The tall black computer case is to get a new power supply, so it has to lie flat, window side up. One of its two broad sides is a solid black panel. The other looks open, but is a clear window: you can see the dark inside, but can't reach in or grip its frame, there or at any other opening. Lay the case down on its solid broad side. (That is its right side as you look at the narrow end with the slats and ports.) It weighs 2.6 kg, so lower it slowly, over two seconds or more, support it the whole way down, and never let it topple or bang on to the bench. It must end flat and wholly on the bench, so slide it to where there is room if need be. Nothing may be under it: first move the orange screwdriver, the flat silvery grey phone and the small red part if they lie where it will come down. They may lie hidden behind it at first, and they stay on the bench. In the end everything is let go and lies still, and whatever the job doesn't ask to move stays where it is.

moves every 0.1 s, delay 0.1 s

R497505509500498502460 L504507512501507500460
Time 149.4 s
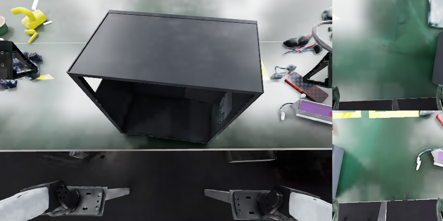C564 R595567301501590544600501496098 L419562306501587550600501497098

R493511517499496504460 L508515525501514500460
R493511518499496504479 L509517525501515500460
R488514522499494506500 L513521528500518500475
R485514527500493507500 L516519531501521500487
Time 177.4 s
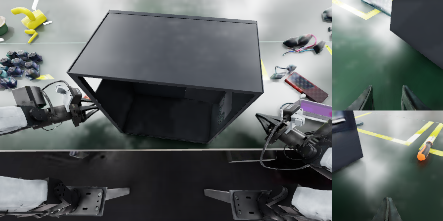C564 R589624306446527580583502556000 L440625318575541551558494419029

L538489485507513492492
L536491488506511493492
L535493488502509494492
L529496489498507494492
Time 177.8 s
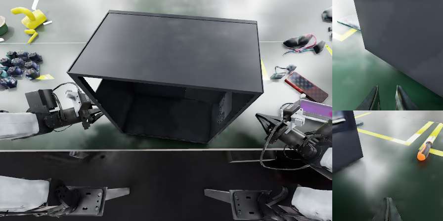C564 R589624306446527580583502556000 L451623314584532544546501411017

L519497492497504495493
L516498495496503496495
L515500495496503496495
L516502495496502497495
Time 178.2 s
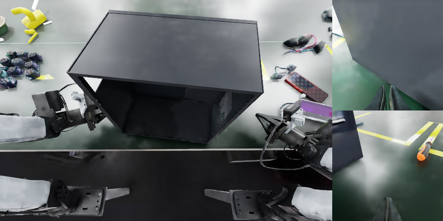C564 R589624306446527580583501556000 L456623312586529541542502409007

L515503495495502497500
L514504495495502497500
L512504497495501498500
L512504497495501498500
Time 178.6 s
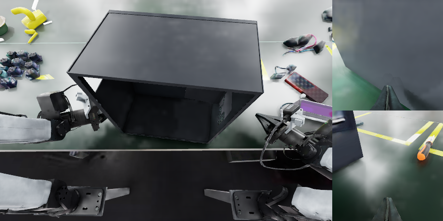C564 R589624306446527580583502556000 L460623312588526539540502408000

L510503497495500499500
L507504498495500499500
L505503499496499500500
L504503500497499500500
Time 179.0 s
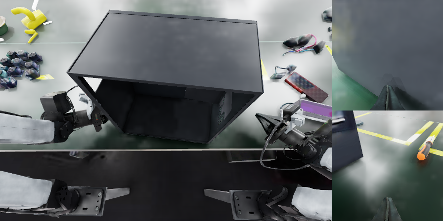C564 R589624306446527580583502556000 L462623311589525537538500408000

L503502500497499500500
L503503500497499500500
L502503500
L501502500
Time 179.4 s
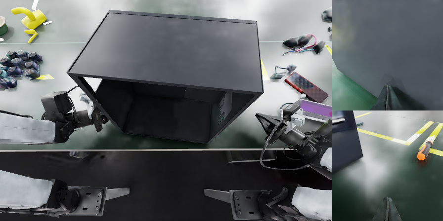C564 R589624306446527580583502556000 L463623311589526537539499408000

hold
hold
hold
hold
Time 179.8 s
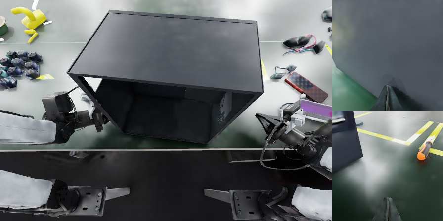C564 R589624306446527580583502556000 L463624311589526537539498408000

L506496494500505498500
L512492488501509495500
L516488483501513493500
L518484480502515491500
L523482477503517491500
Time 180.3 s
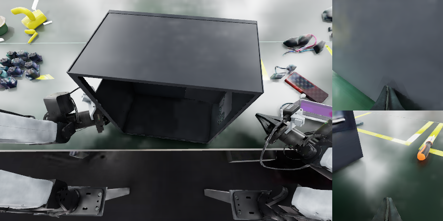C564 R589624306446527580583502556000 L464624310590526535537496407000

L528481474503519490500
L531481474503519490500
L534481474503519490500
L535481473502520490500
L535482472501520491500
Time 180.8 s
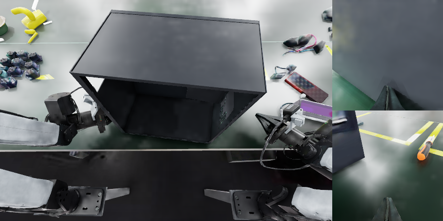C564 R589624306446527580583502556000 L466624310589526537538499408000

L535481473501520491500
L536481473502520491500
L536481472502521491500
L500500500500500500500
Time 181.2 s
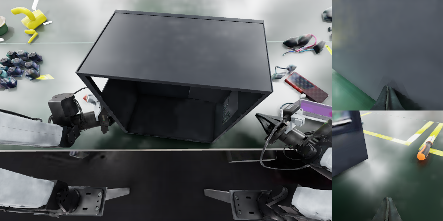C564 R589624306446527580583502556000 L468624309589527537539497408000

L500500500500500500500
L500498499
L501496499
L501496500
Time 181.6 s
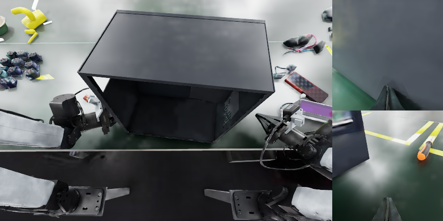C564 R589624306446527580583502556000 L468625309589527537539496408000

L507491493504505497500
L514486487505508495500
L519484481505511493500
L525480475504514491500
L529478472504516491500
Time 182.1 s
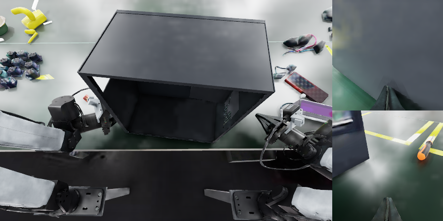C564 R589624306446527580583502556000 L468624309587526541542501409000

L534476470504517491500
L536476471504520491500
L538476471504522491500
L536477473505523491500
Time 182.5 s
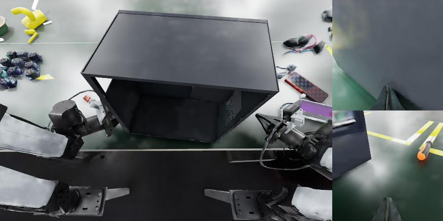C564 R589624306446527580583502556000 L470624308585525546547501412000

L534477474505522492500
L533477475505522492500
L533477475506521493500
L534477475507522493500
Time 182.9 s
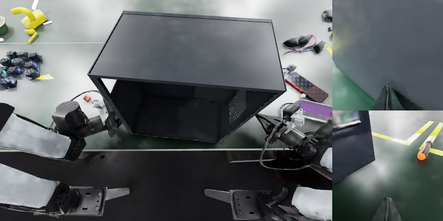C564 R589624306446527580583502556000 L473623308586525545547500412000

L534476476507522493500
L534476476507522493500
L534476477507521493500
L535476477507521493500
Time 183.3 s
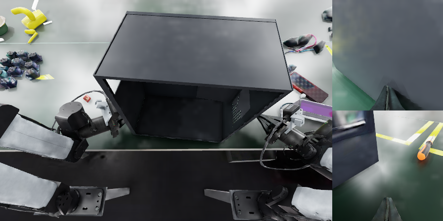C564 R589624306446527580583502556000 L475623307586524545546500411000

L535475477507521493500
L535475478507521493500
L534475478508521493500
L535474479508521493500
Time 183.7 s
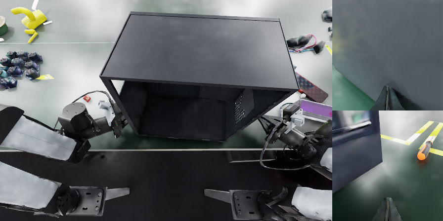C564 R589624306446527580583502556000 L478623307586524545546501411000

L535474479508521493500
L536474479508521493500
L535473480508521492500
L535473481508521492500
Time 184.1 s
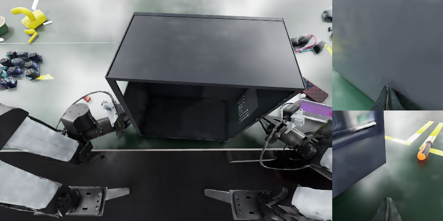C564 R589624306446527580583502556000 L481623306586524545546501411000

L536472481508521492500
L537472481509520493500
L537471482509520493500
L537471483509520493500
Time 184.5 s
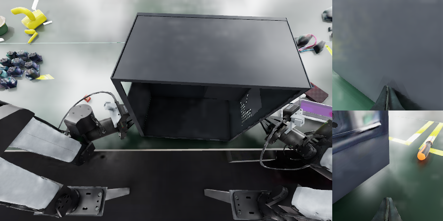C564 R589624306446527580583502556000 L483623305586524545546500411000

L537470483509520492500
L537470483509520492500
L538470483510520492500
L538469484510520492500
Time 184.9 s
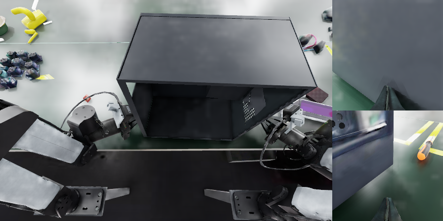C564 R589624306446527580583502556000 L485622305586523545546500411000

L538469485510520492500
L538468485510520492500
L539467485510520492500
L539467486510520492500
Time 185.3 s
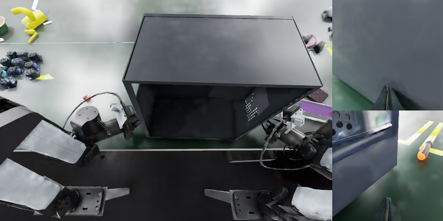C564 R589624306446527580583502556000 L488622304587523544545501411000

L539466486510519492500
L540466486510519491500
L540465487511519491500
L540465487511519491500
